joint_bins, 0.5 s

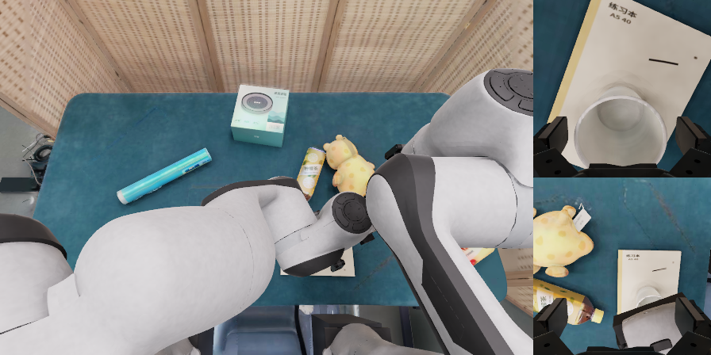R joints -1 -42 0 -154 -1 112 44, 326 -259 307, 0 -1 -100, -100 0 0, 85. L joints -20 12 -35 -141 12 151 -41, 265 -157 89, 0 -2 -100, -93 -36 1, 85. Camera 152 -15 855, 37 0 -93, -1 -100 0

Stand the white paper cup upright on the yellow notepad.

128 128 128 128 128 128 128 255 126 103 133 115 101 121 154 255
